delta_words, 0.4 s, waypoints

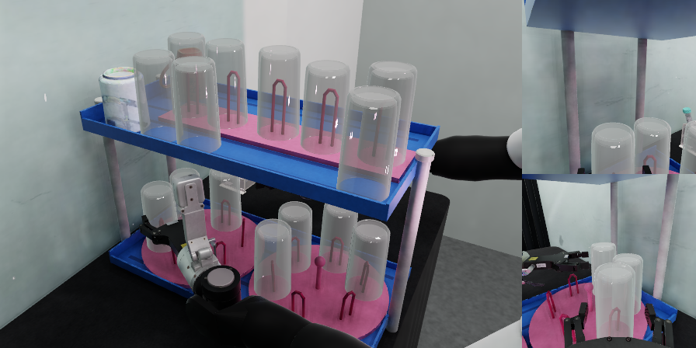R -17 493 875, -94 -1 -33, -33 0 94, 71. L -184 505 741, -48 0 88, 88 0 48, 71. Camera 631, 0 49 87, 100 0 0

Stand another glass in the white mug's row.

R right 0 tipaway 0 open 1 L left 20 up 1 away 37 tipaway 0 open 1
